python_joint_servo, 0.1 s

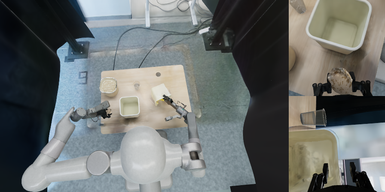R joints -16 19 7 -86 -85 -50 -23, 415 -178 146, 72 69 -2, 4 -1 100, 40. L joints -90 91 110 -117 -43 24 -46, 316 258 208, 20 -53 -82, -93 -37 1, 33. Camera 79 -2 1292, 30 -1 -95, -7 -100 -1
right.servo_j([-0.285, 0.340, 0.124, -1.493, -1.482, -0.865, -0.404])
right.gripper.move(0.040)
left.servo_j([-1.576, 1.594, 1.916, -2.047, -0.757, 0.416, -0.801])
left.gripper.move(0.033)

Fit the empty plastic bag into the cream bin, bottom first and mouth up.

right.servo_j([-0.240, 0.355, 0.073, -1.444, -1.533, -0.823, -0.483])
right.gripper.move(0.033)
left.servo_j([-1.577, 1.652, 1.915, -1.992, -0.711, 0.315, -0.892])
left.gripper.move(0.000)
